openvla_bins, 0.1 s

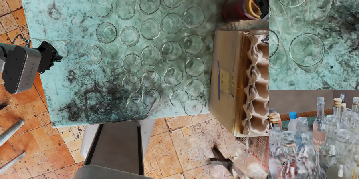R 313 -202 407, 9 -94 34, 99 12 6, 64. L -233 -96 573, 35 -14 93, -44 85 29, 4. Camera 689, 0 27 -96

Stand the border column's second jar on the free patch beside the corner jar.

128 128 128 128 128 128 255 128 127 131 128 128 128 0
